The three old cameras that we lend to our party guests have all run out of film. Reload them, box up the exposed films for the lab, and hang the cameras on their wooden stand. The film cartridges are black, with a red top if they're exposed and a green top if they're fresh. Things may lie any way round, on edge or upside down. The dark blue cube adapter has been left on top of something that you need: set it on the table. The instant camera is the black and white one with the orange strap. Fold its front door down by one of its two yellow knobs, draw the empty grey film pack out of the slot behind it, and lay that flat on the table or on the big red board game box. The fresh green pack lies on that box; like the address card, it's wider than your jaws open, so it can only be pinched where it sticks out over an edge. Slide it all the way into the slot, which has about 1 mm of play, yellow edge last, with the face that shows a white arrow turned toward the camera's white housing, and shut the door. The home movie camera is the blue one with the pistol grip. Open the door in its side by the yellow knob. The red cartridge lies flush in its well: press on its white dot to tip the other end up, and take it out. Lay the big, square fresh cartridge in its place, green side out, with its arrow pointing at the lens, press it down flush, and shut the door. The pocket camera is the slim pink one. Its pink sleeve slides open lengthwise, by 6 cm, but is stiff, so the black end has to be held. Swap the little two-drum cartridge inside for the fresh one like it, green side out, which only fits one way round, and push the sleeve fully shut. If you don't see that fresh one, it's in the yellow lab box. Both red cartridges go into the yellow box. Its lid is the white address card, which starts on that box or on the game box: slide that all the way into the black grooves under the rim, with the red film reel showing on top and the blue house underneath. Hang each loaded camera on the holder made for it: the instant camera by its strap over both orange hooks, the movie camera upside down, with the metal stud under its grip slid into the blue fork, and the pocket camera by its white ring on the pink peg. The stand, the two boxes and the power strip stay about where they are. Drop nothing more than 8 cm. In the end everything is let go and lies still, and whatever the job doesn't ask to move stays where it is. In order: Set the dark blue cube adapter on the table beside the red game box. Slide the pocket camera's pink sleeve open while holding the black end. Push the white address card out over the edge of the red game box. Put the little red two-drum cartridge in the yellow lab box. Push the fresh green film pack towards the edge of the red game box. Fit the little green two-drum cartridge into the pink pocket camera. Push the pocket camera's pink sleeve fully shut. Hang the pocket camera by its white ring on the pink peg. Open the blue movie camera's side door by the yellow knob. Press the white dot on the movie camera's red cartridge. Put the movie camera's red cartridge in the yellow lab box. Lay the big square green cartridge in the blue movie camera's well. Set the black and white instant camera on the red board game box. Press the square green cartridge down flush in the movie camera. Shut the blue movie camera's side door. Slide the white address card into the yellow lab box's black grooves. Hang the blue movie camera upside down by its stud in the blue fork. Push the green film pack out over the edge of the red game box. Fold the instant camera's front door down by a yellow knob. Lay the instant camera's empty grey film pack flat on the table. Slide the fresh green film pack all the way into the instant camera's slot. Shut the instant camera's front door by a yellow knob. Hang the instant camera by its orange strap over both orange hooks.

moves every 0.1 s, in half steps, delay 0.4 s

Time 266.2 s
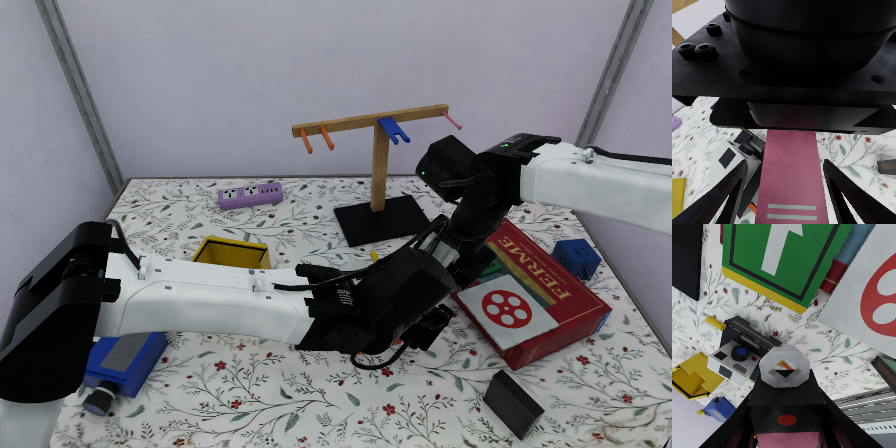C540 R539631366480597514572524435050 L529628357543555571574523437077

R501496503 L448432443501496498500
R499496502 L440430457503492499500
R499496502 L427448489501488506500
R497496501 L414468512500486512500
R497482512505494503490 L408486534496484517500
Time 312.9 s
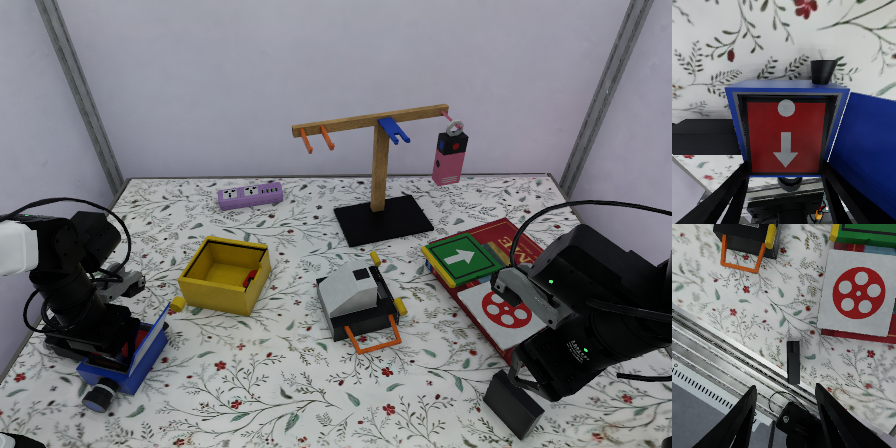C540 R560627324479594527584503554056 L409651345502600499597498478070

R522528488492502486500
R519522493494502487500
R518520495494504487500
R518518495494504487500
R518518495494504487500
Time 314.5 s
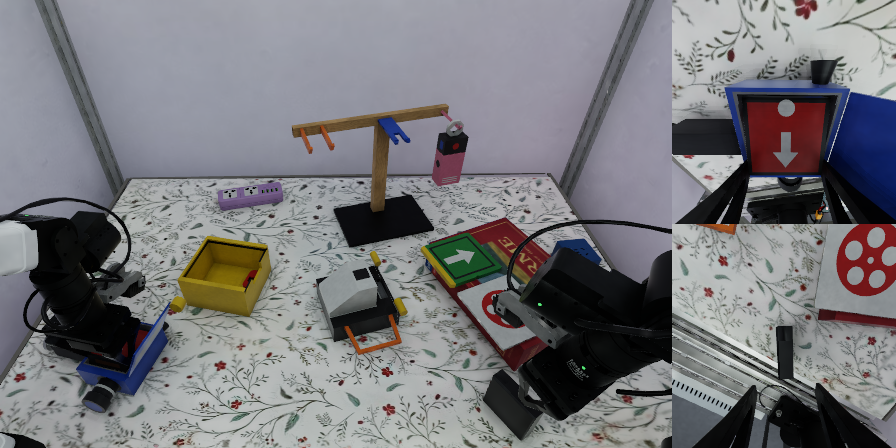C540 R565634321489597522585498553056 L409651345502600499597498478070

R497496501
R497496501
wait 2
R496514507 L500484500
R494532510 L500470500
R490548515 L500456500
R488560519 L499450497
R483560523501500506500 L500444493
R479558525501498506500 L500440488493502500490
R478558524502498508500 L504436490491504499490
R475556524502496508500 L505436492489508498490
R478538519502496508500 L508438498489518498490
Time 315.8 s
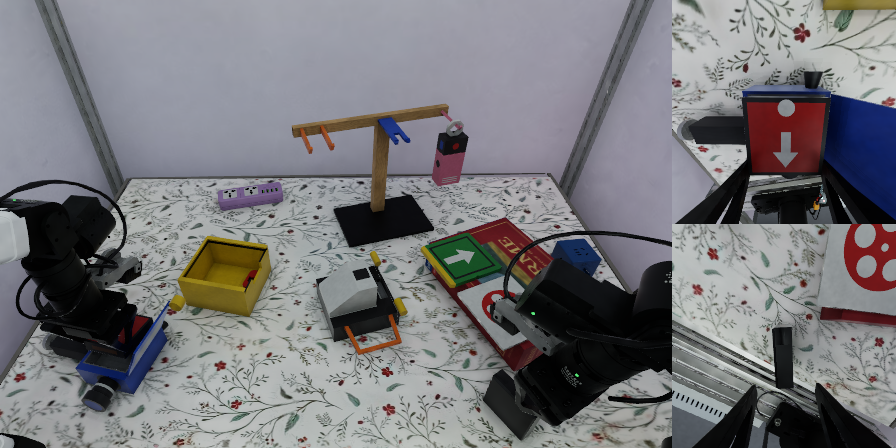C540 R565641322490597522586497552056 L409642348502600503597499478070

R480522513502496508500 L512444503489524498490
R483508508502496508500 L519454512488534497490
R488506504500496507500 L523460517488542497490
R493508500500496504500 L530466524490550496490
R494508498498496503500 L534470529493556496490
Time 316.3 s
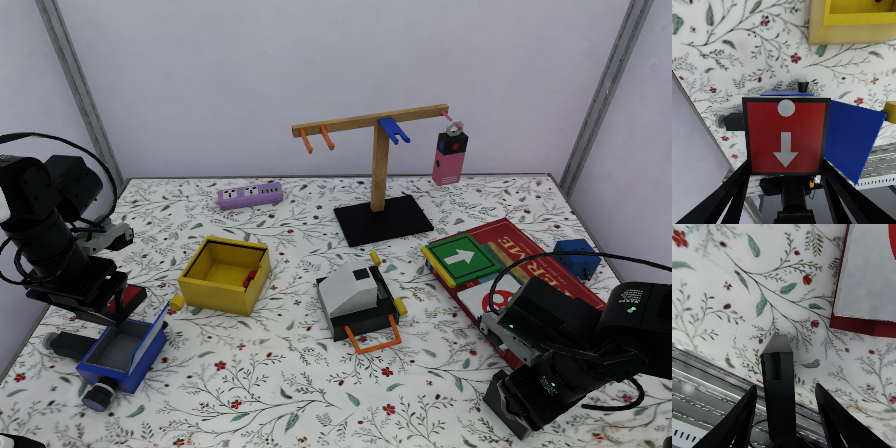C540 R564650325491597521586497551056 L409628351502600507597500475070

R496508500 L536478532493558496490
R496504500 L538484534494560494490
R498504499 L541490536494560494490
L545494538495562492490
L548498540495562492490
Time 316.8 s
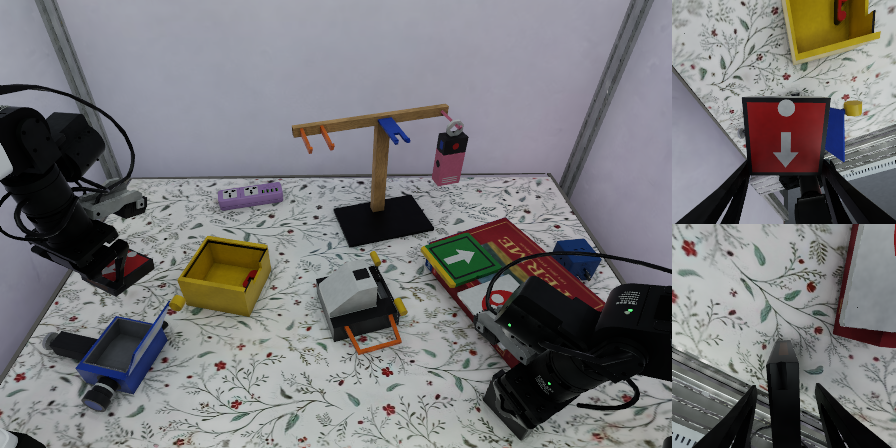C540 R562650326488597522585499552056 L412617360503600509587502450070

L550502541495564492490
L550508541495564492490
L550512541495564492490
L553516540495562492490
L554520541497562493490
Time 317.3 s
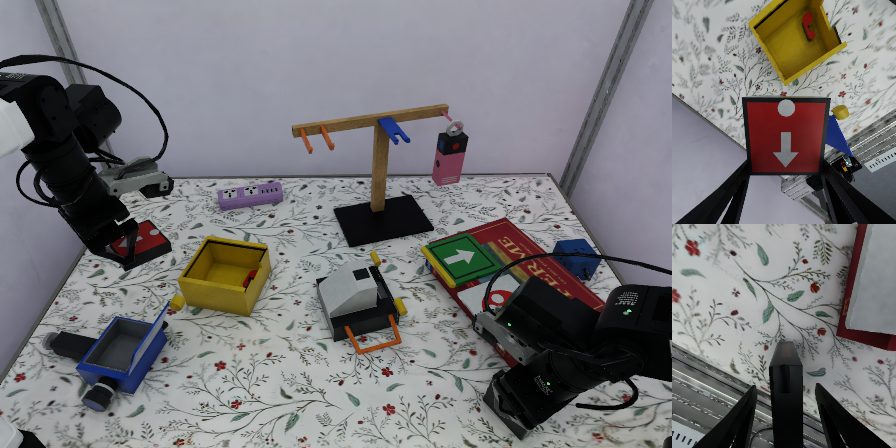C540 R562651326487597522585500553056 L417613368505599510569504427070

L557524541497562493490
L557528541497564493490
L558534544495564492490
L558540544495564492490
L557550541494562494490
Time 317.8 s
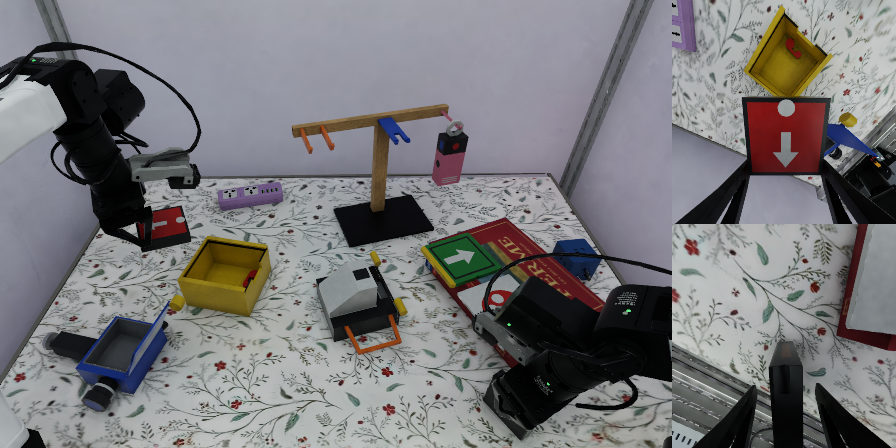C540 R562651326487597522585500553056 L424612379508599511537507408070

L557558536493560493490
L555564533490554494490
L550564529491546492490
L541556521491536492490
L536552511489526491490
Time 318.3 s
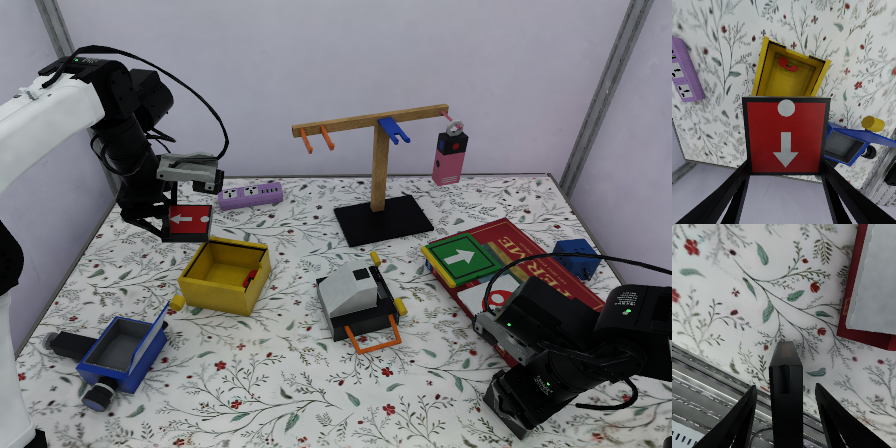C540 R562651326487597522585500553056 L430617388510599508505508400070

L532544506489520491490
L531542503488516493490
L531542500488514493490
L529540499488512493490
L525538497488510493490
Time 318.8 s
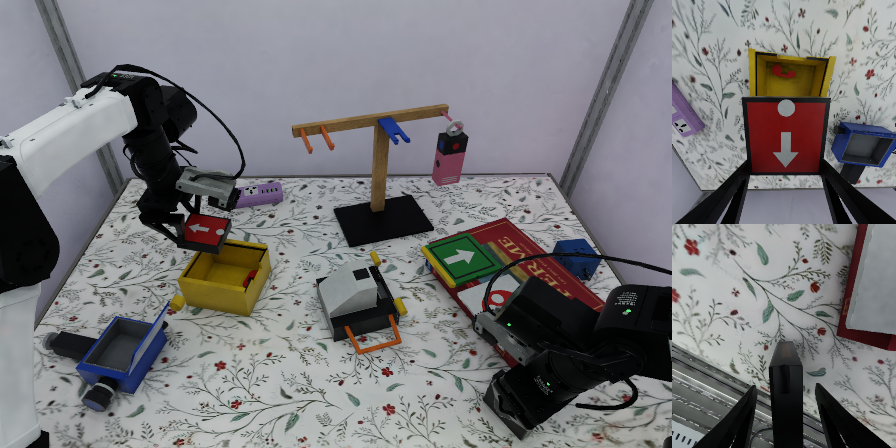C540 R562651326487597522585500553056 L434625393510599503487505401070

L525538497488508493490
L525538497488508493490
L525534497488508493490
L524528496491508492490
L525522494491506492490
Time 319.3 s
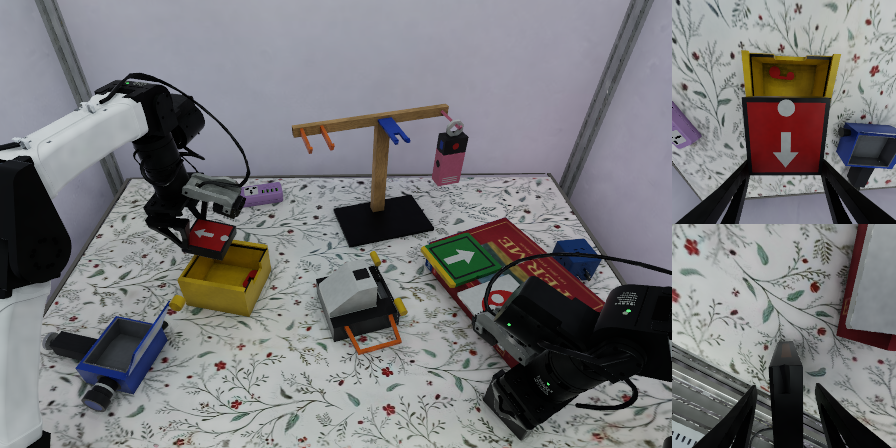C540 R562651326487597522585500553056 L435629394509600500482502402070

L523520493491506492490
L523520491491504492490
L523522491491504492490
L519522488491504492490
L513518491492504495490
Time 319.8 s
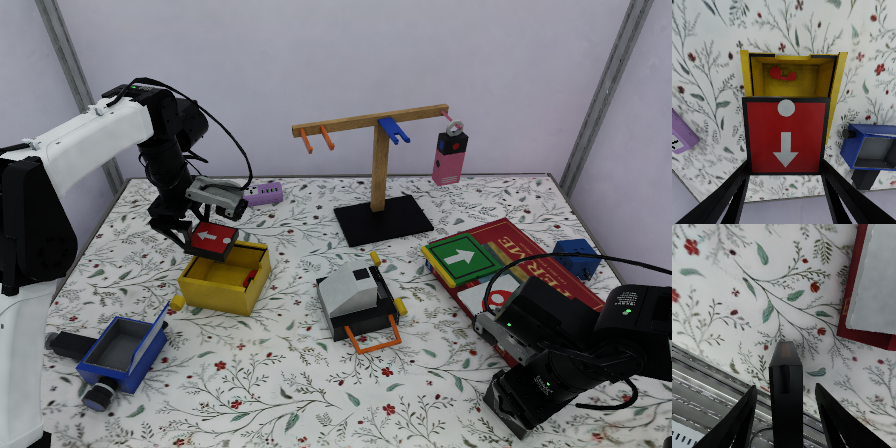C540 R562651326487597522585500553056 L435631395509600500481502402070

L507512493495502497490
L502510494
L498504496
L498502496
hold
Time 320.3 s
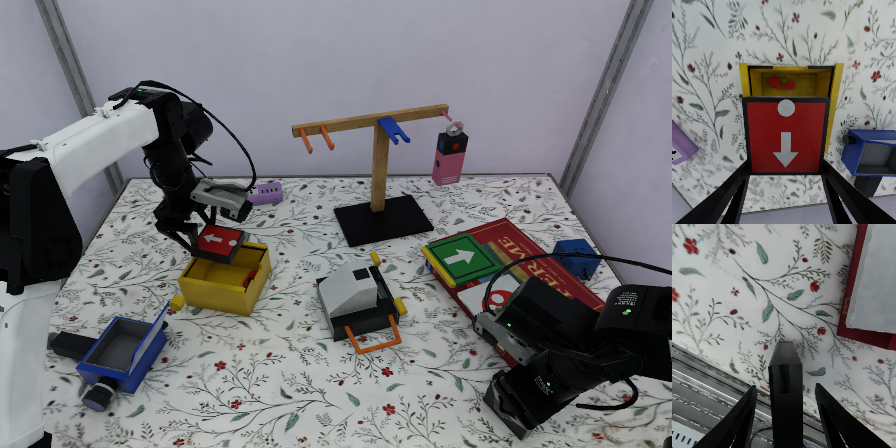C540 R562651326487597521585500553056 L438633394512599497478499402070

hold
L498496499
L497496501
L497496501
L497496501
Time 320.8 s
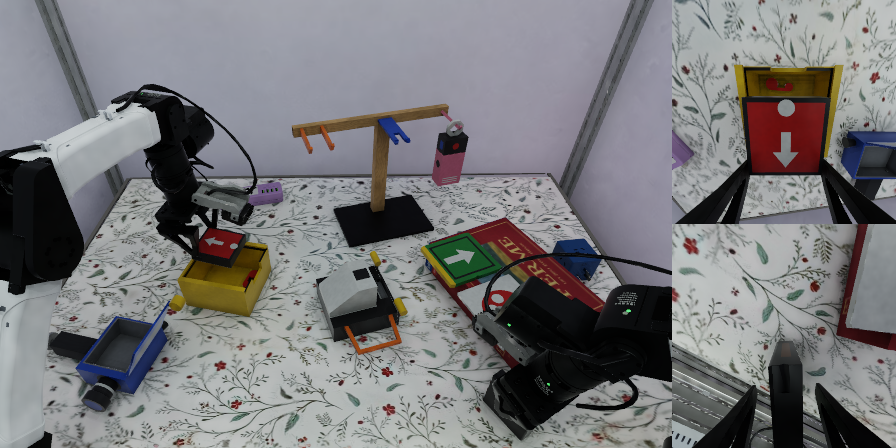C540 R562651326487597521585500553056 L438634394513599495478498402070

L497496501
L497494501
L497494501
L497512498503500514490
L493528496506498528490
R500498500500500500460 L493542496507498530490
R500498500500500500460 L494542498509498527490
R500498500500500500467 L489536510512496519490
R500498500502500501487 L486530515511494512490
R500498500502500501487 L489524517512494507490
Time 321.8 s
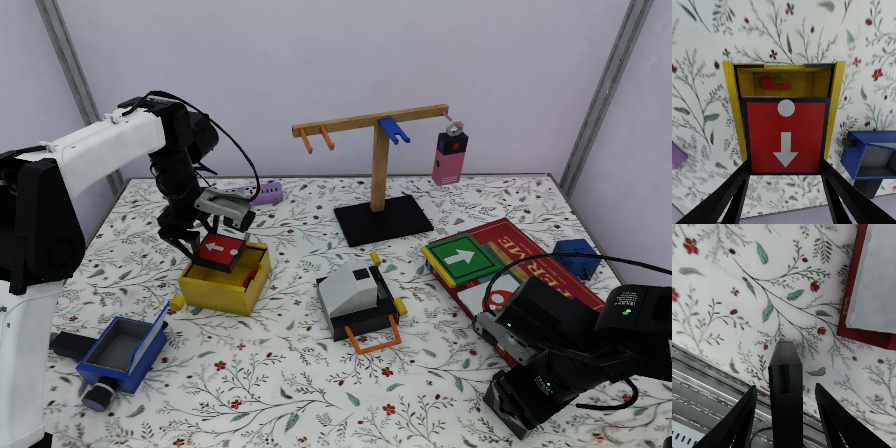C540 R562651326487597521585500553042 L439639392505600494477495403070

R500498500500500500487 L492518516511494505490
L493514515510494504490
L494504513508494503490
L495502511508496503490
L494504510508496503490
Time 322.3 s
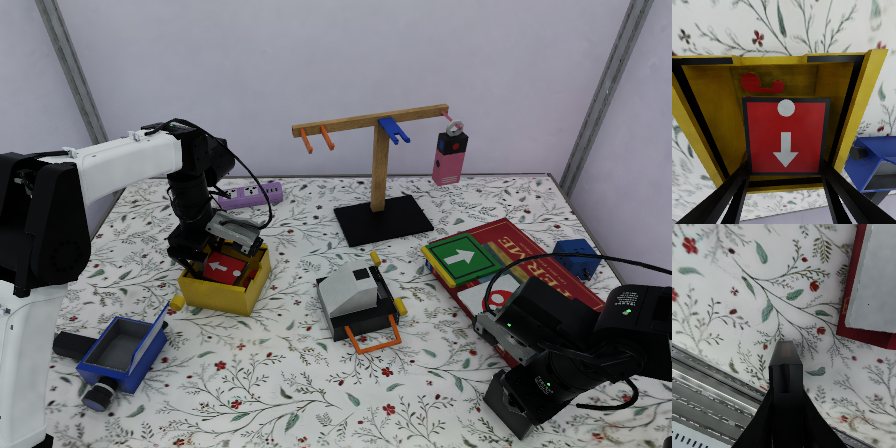C540 R562651326488597521585499552022 L438648391498600495476495403070

L493510507505496503490
L493510507505496503490
L495504508506496502490
L493502507505496503490
L494498506505496503490
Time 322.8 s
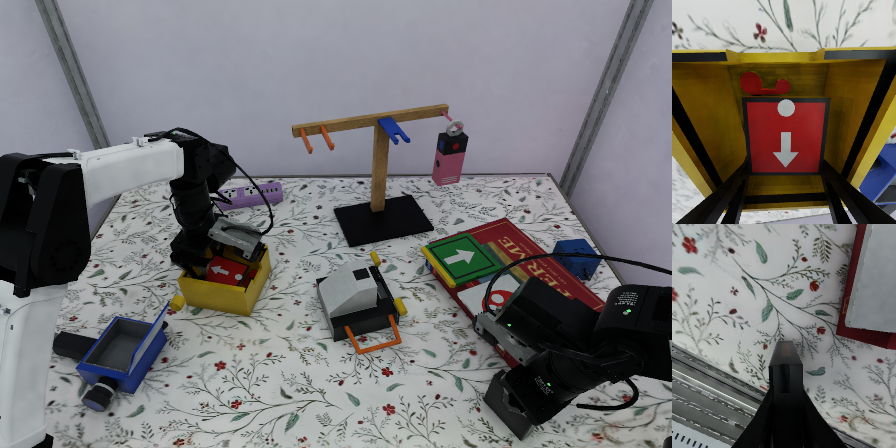C540 R562651326488597521585499552022 L438651392498600496477496403070

L493492507505496503490
L494492506505496503490
L492492505505496503490
L493492503503496502490
L495492504
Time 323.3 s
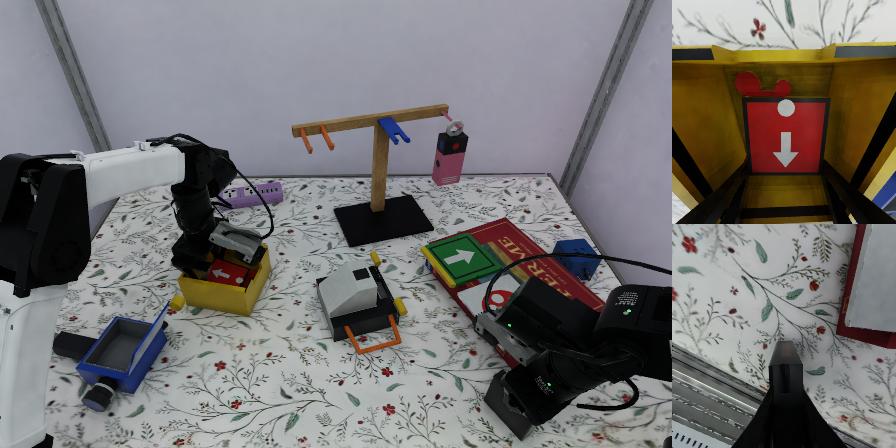C540 R562651326488597521585499552022 L438653392499600497477497403070

L498490503
L498490503
L499492502
L499494502
hold
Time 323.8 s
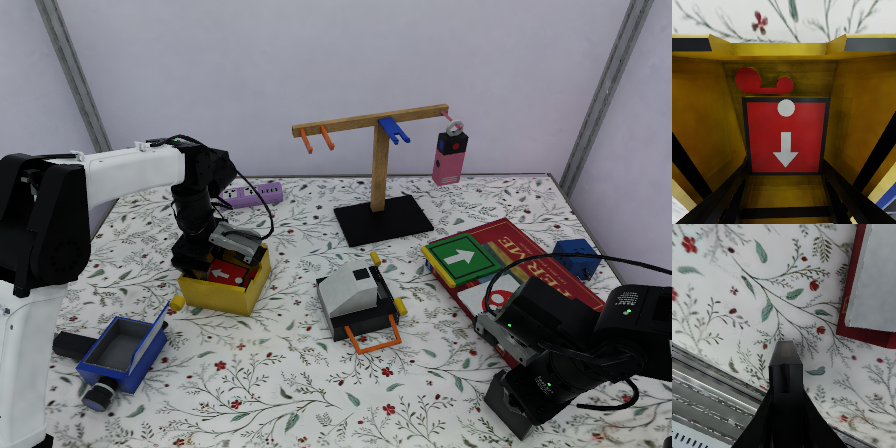C540 R562651326488597521585499552022 L437653392497600498478497402070

hold
hold
R499476502 L500502500499500502514
R499454502 L500502500499500502508
R495430504 L500500500500500500507
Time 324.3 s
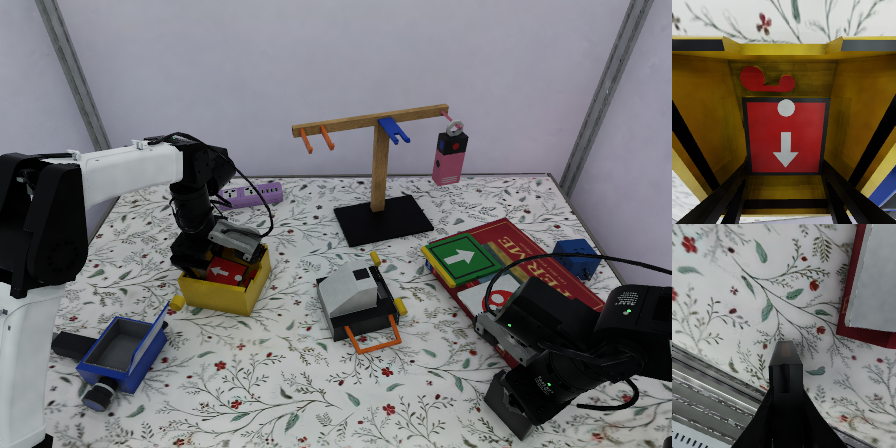C540 R562651326488597521585499552022 L437652393498600499478498402070

R492420505503498502490
R487428509505488496490 L498478499
R484440511507480488490 L501452498
R474452519513468482490 L500426500
R464462522517458477490 L501410498
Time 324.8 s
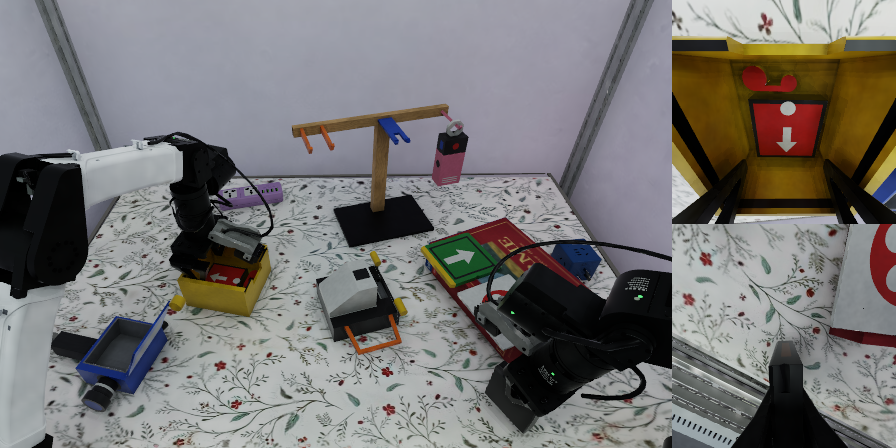C540 R561642327486596523585500552022 L437651393497600499479499402078

R458468525519454477490 L503416488496494500500
R453470529522452476490 L508424477492488497500
R447472531525452476490 L518446464486474491500
R443474530527452477490 L530466453482462487500
R439478530527452477490 L541482446478454482500
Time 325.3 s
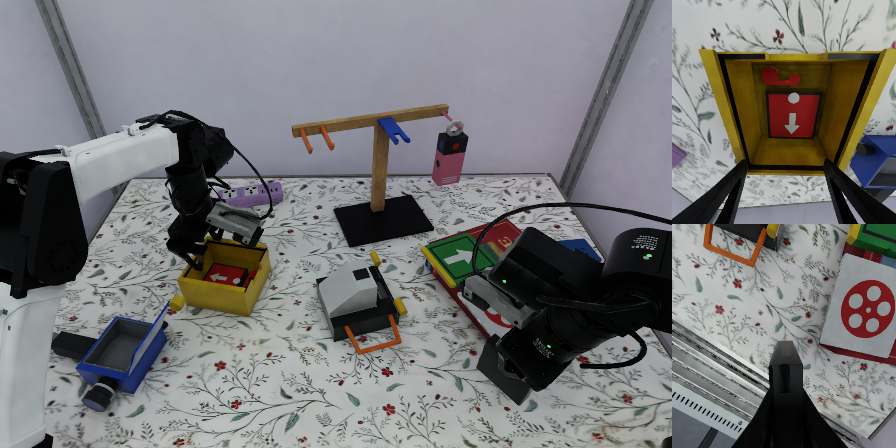C540 R556632329489596526577492563022 L438641395498600502479501402078

R439480530527452477490 L551484445481450478500
R434482529527452477490 L557480448482446477500
R431482527528452478490 L557480448482444477500
R426482524530452479490 L554488444476444478500
R421482523530452479490 L553496443473444478500
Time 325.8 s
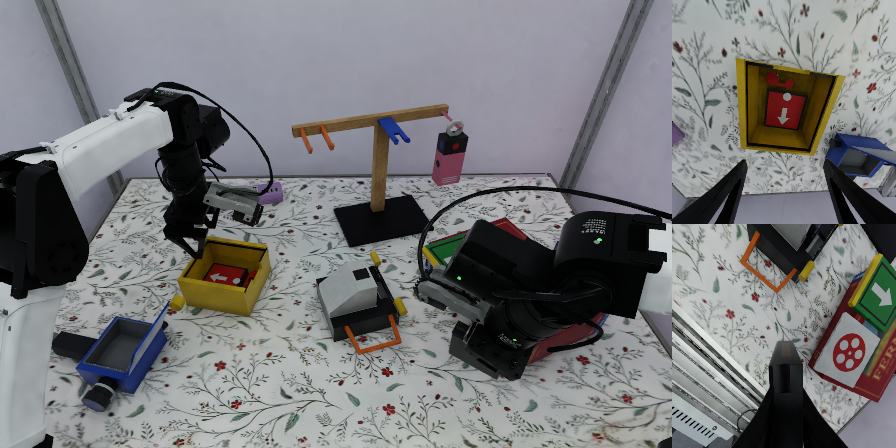C540 R546627333493593535554474580022 L440632391502600497496497400078

R418484521532454480490 L553500443471446479500
R415486522532454480490 L553498443470446481500
R414488516532456480490 L556496445470446481500
R413490514532456480490 L556494445470446481500
R411490510532456480490 L554494444469446482500
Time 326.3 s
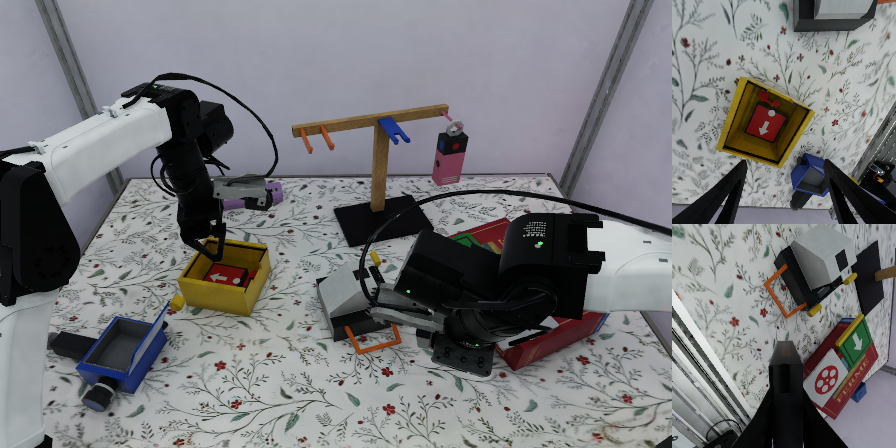C540 R532625335495589546522456587022 L449628383516598491530486406078

R412492508532456480490 L554494449469446482500
R411494505533458481490 L554494452469448482500
R411496503533458481490 L553494453466448483500
R413498499533460481490 L555496454466448483500
R411500498533460481490 L555494454465450485500
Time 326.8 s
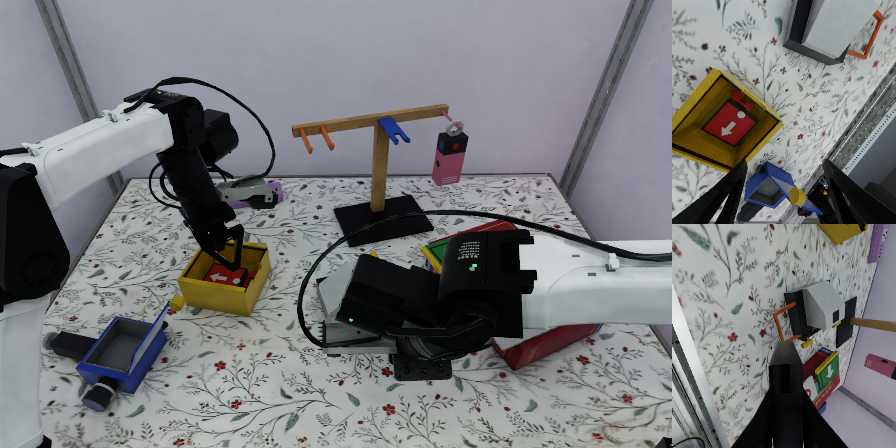C540 R519625335494583555494445583022 L455627374525595483554472421078

R412502496533462481490 L554494452464450486515
R412504494533462481490 L553492453464452486515
R414508493532464483490 L553492451461452487510
R416510494532466483490 L550494451460452489500
R423518506530470486490 L550494451458454488500
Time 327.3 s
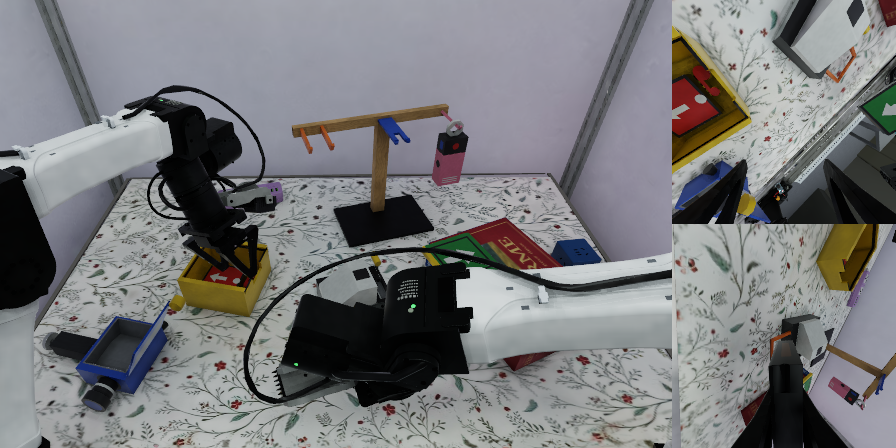C540 R505627333490576564465437569022 L461625366535590475573457447081

R427524518529474488490 L550494451457454489500
R448514519523482493490 L550494451456456491500
R462502516517490499490 L551494449455456493500
R474488512512496503490 L549496448455460493500
R479482508510498506490 L547498452458464492500
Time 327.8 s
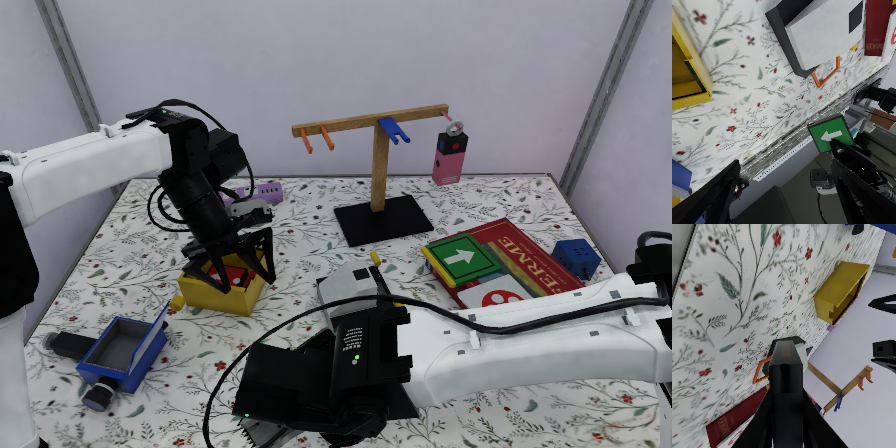C540 R492632330485568571443435550022 L466624357545584468583448479092

R483486508510500506490 L542498460465470492500
R486494508508500505490 L538502467471476493500
R488496504507500504490 L533504474478482493500
R492500502 L531506477481488493500
R496500500 L530508479484490492500
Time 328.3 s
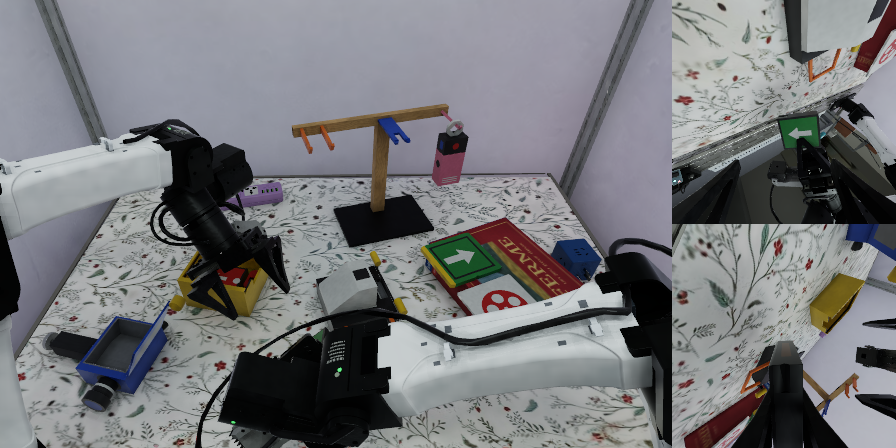C540 R488634332482565574438434543022 L472624347553575461584448515093

L527508479486492491500
L526508478486494491500
L526506478486494491500
L522504483489496491500
L517504487492498490500
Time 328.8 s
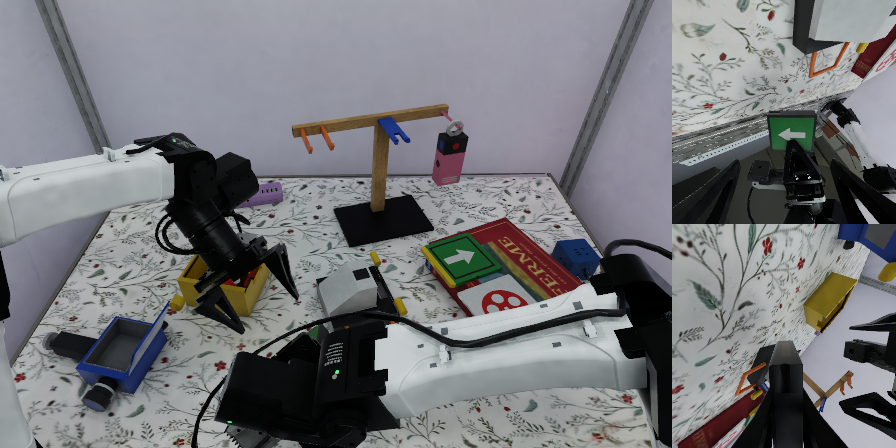C540 R487633333481562576440432541022 L475624344556573459583451526093

L515502491494500491500
L514500492496500491500
L513500491495502492500
L513500491496502491500
L511502490495502492500
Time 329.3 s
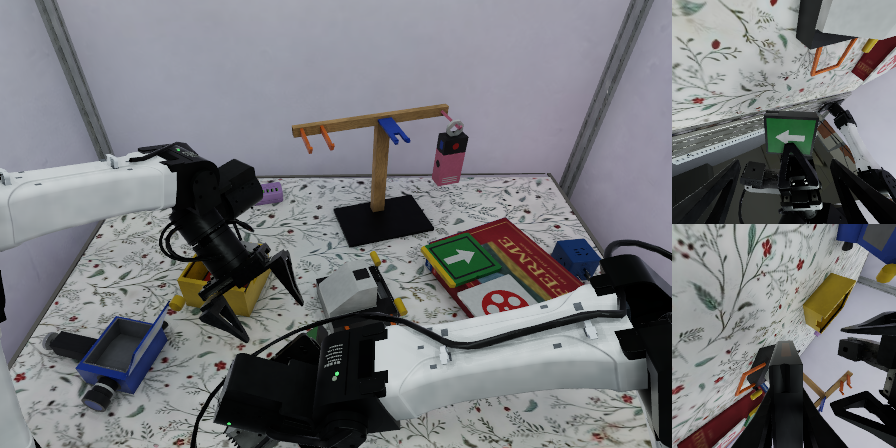C540 R486633332481562576439432541022 L477625342557571459582452531093

L507502493496502495500
L504500498
hold
hold
hold
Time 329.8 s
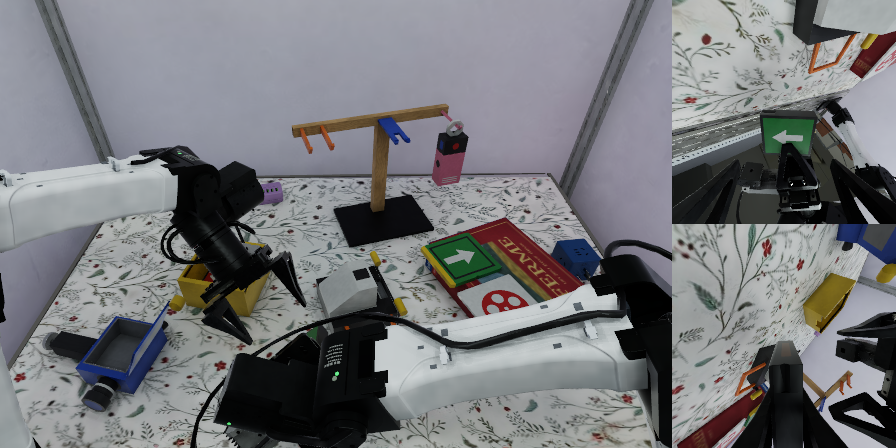C540 R486633332481562576439432541022 L478626341559569457581450532093

hold
L508510495
L515518491501500498500
L521526485
L523530482501498498500
L523524486
L523518491503496495500
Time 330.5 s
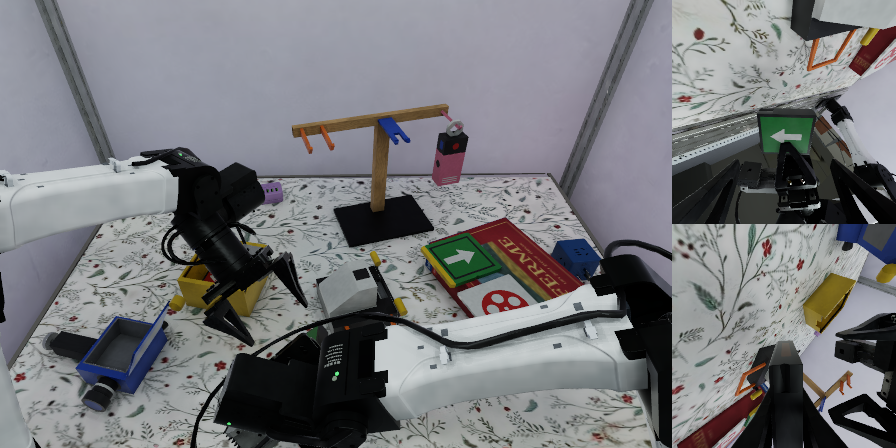C540 R486633332481562576439432541022 L479625341560568457580449532093

L520510494505496496500
L514504497505496496500
L513502499505496496500
L511504498
L510508495
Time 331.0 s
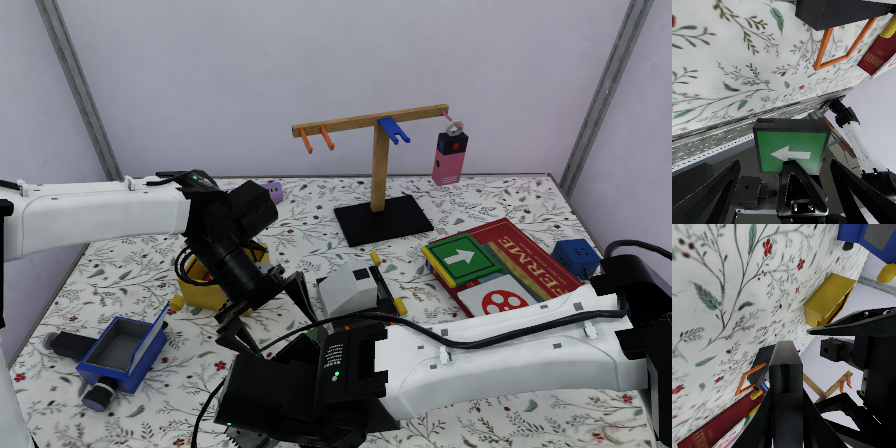C540 R486633332481562576439432541022 L483632337559567456580449531093

L511510493
L508508495
L506504499
hold
hold
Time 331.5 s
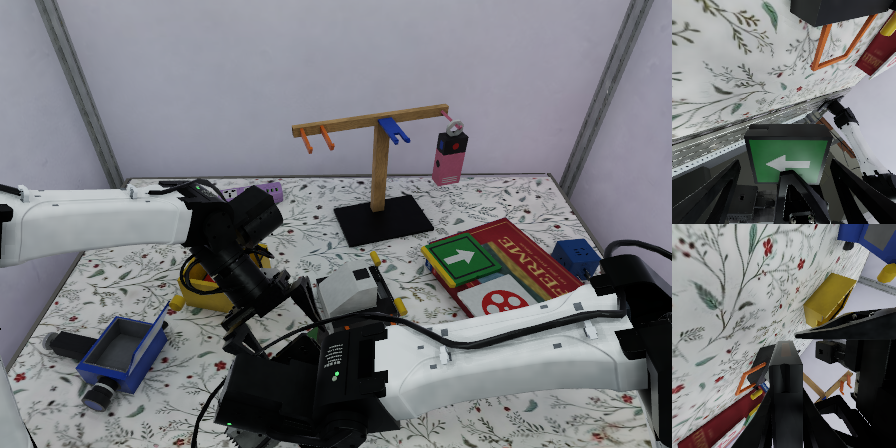C540 R487633332481562576439432541022 L485633336561567457579448531093

hold
hold
hold
L499498502
L501498503
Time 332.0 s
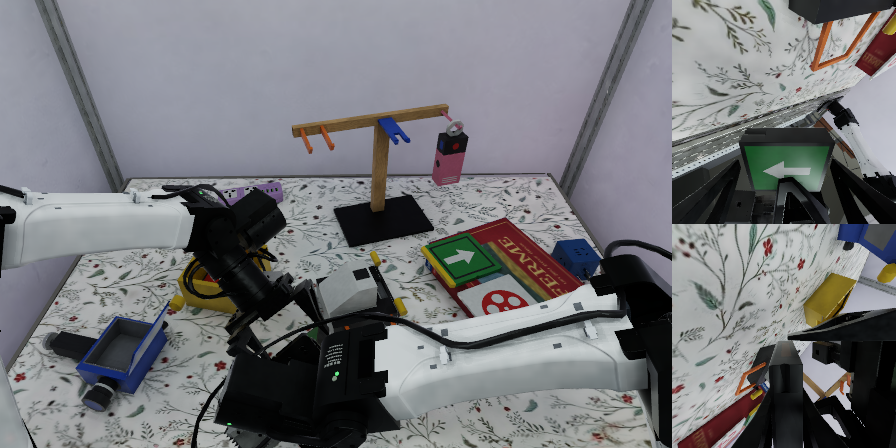C540 R487633332481562576439432541022 L486633335561567458579447531093

L501500503502500501467
L501500503502500501467
L501500503502500501478
L499500502500500500486
L499500502500500500486
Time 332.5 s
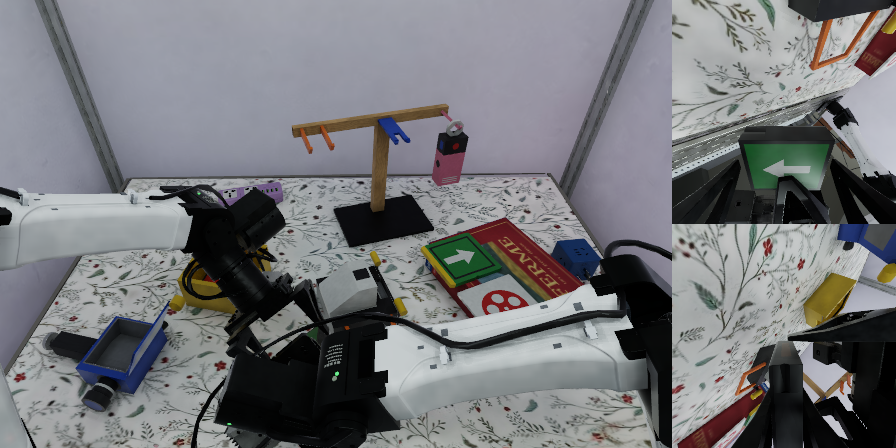C540 R487633332481562576439432541022 L486633335562567458579447532087

L499500502500500500486
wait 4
R500500500500500500527
R500500500500500500527
R500500500500500500522
hold
hold
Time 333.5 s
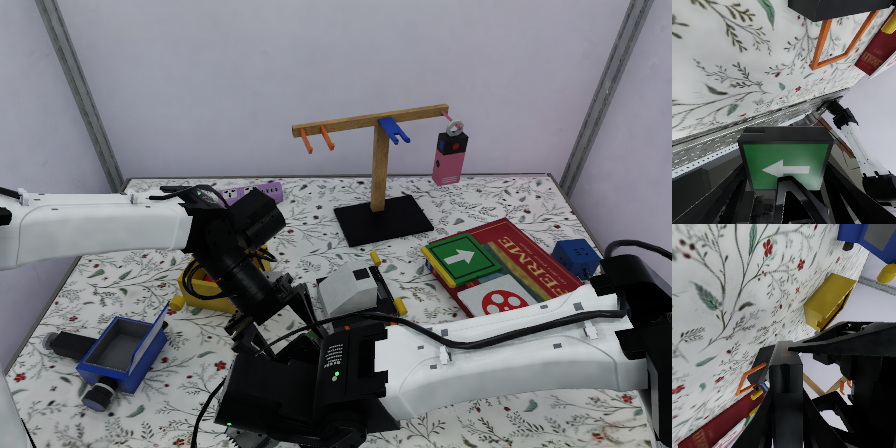C540 R486633332481562576439432541024 L486633335562567458579447532074

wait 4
R505486482
R509470463
R524456451
R535442449
R562442473 L503510525508498510490
R584448499502504504500 L505520548514494519490
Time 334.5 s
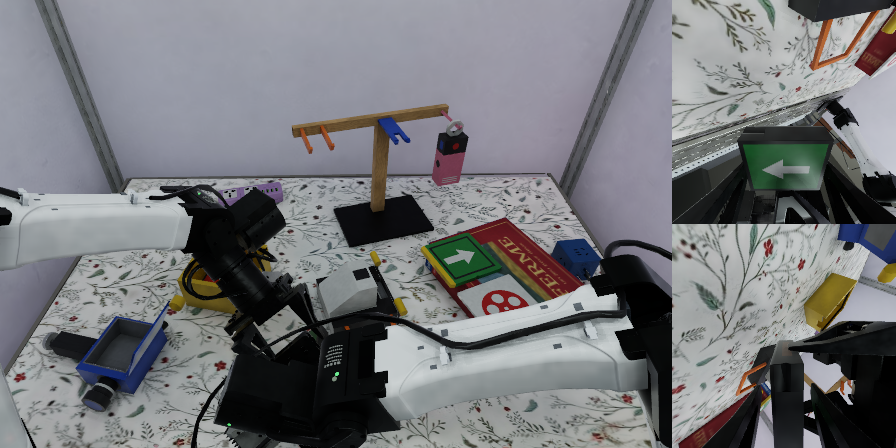C540 R487634332482562576439432541047 L486633335562567458579447532074

R602466515504504500500 L502520572522490526490
R604482519504504498500 L495522582523486531490
R585494535496506495500 L474508578523482531490
R564502548489508495500 L460492574521476530490
R539512562474508493500 L447476566522474526490
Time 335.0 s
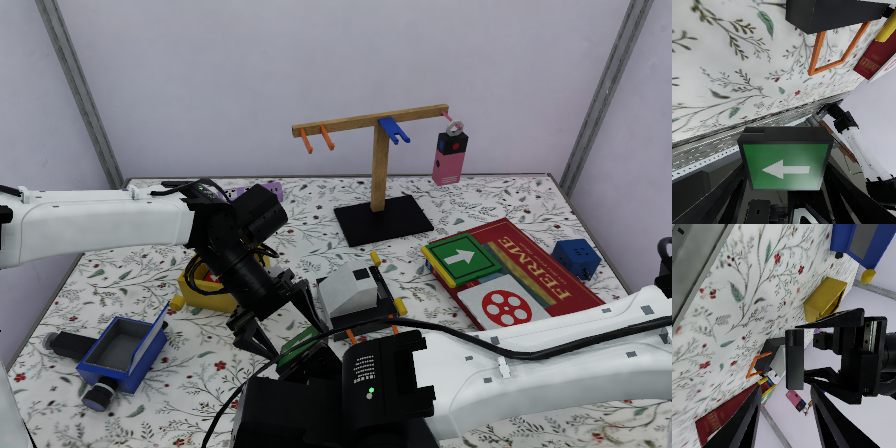C540 R494626323479563574439432541047 L487633338560570462580448530074

R526528567461508490500 L440464557519472522490
R514534563453506489500 L437450547520472517490
R501530562448504493500 L434434541521470511490
R494536558444502495500 L430428536522468509490
R499544554441502496500 L426430531521468508490
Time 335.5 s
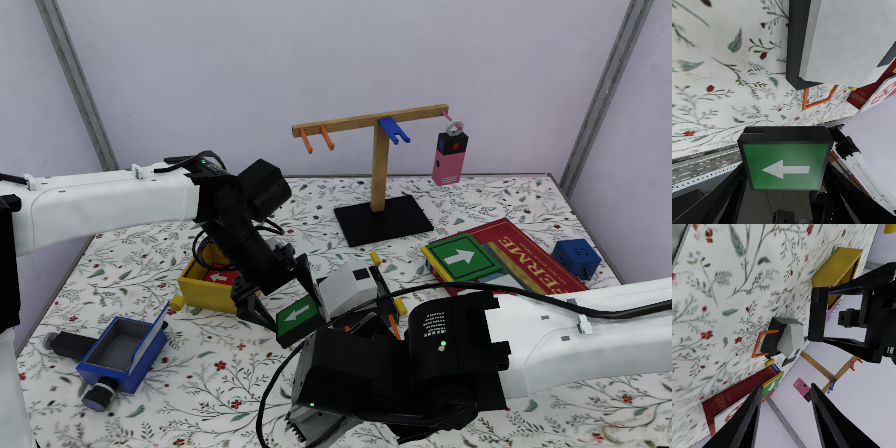C540 R508624332485569570442436551047 L483632351550584478585457532074

R502542553439502499540 L420440525517466511490
R503538552438502504540 L416450520514466511490
R505532548440500509532 L413460514511464512490
R508528548440500512508 L410466507509464513490
R512526545442500517505 L407478500505462515490
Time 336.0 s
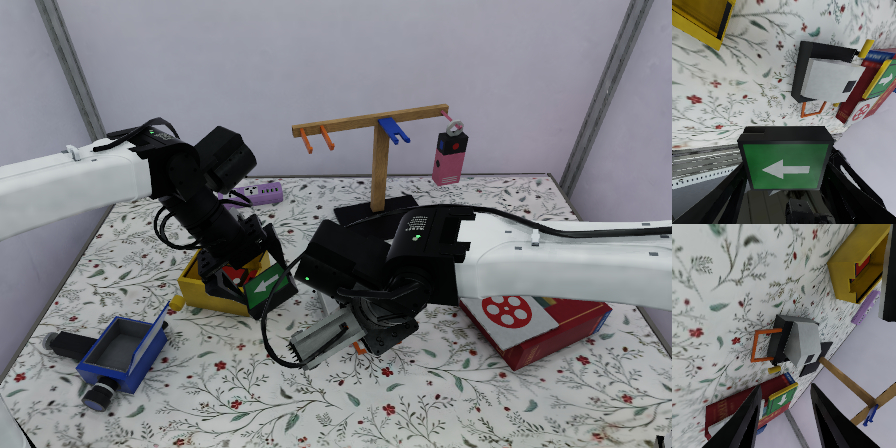C540 R508626346489585551449451570054 L472621356549587495581457539074

R511522547442502520500 L405490497502462515490
R513522544445502524500 L404502494499460516490
R513518544447502528500 L404510491498460518490
R515518540449502532500 L405516489495458518490
R515514540450504534500 L407522490494458520490
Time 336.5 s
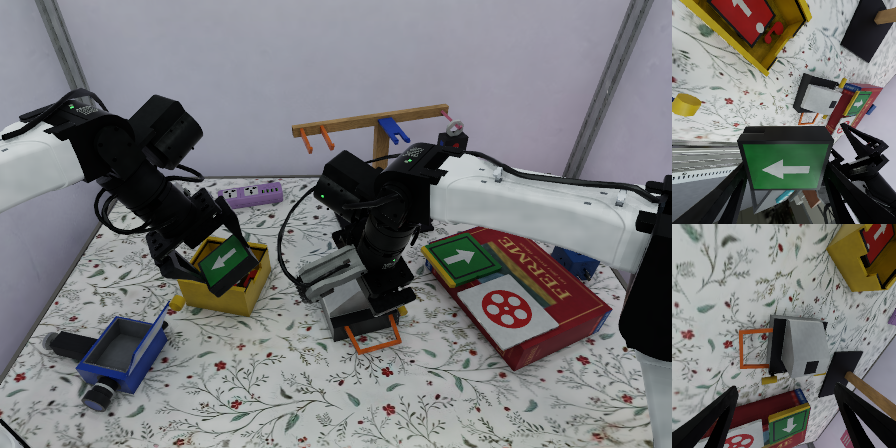C540 R509628361484595525459470586093 L458611358545589511574456551074

R510522537454504535500 L407532490492458521490
R503530533458502537500 L408538489489458521490
R496528510468498527500 L410546488486458522490
R489518495477494521500 L413550488483458523490
R484504488486492515500 L418558488482458524490
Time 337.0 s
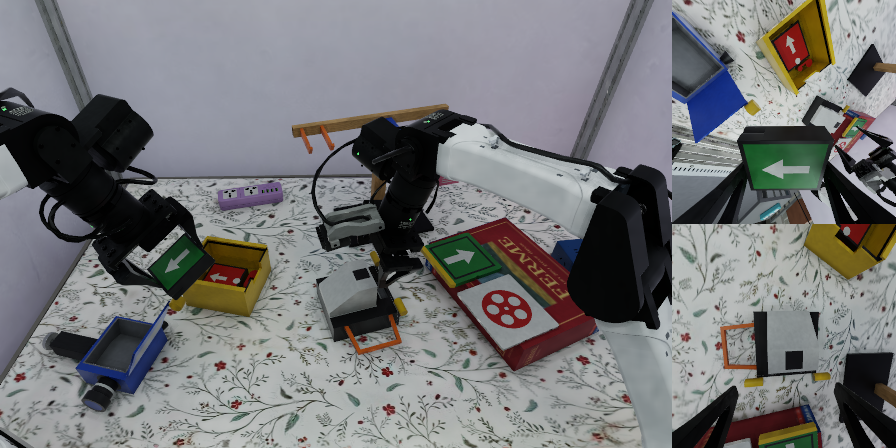C540 R514630377468595502472489595093 L440610355534592520563463568074

R484498488490492512500 L418562488479460525490
R486502489492492509500 L422566488477462526490
R489506488490492508500 L425566488477462526490
R493508489491494506500 L429574488475464524490
R495506492495496504500 L435580487473466523490
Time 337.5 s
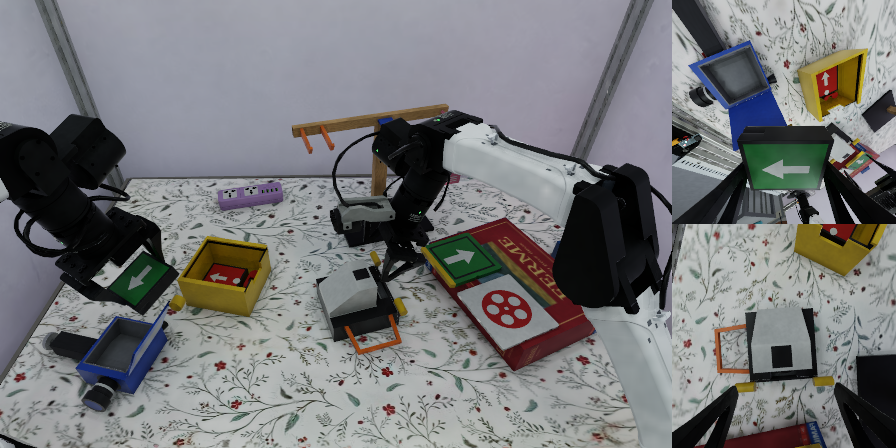C540 R515633380460592493475497597093 L428617353521596517551474582074

R499500494 L449564491479474518490
R501500498 L460558496486478515490
L467550500490480512490
R504500498 L468552501491482511490
R506502499 L470548502491482511490
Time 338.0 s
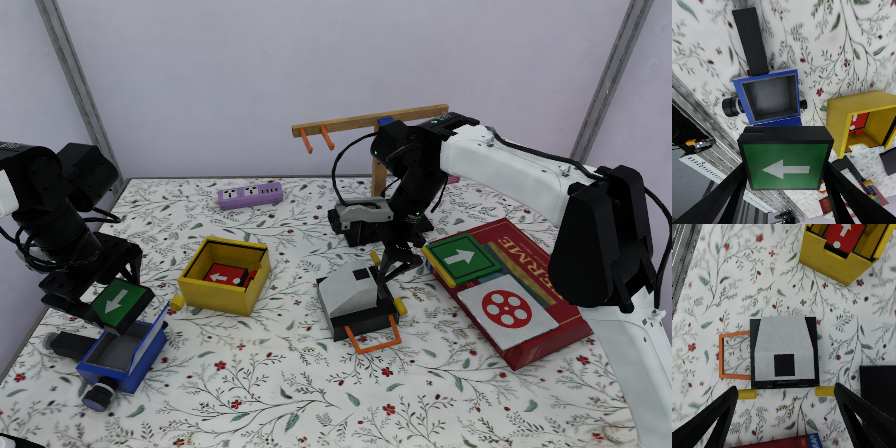C540 R513634379457589489472498596093 L416628350508600505534493594074

R506502499 L475546503494486510490
R506500499 L480542502495490508490
R503498499 L483540501495492508490
R502494501 L483540501495492508490
R501494503 L483540501495492508490
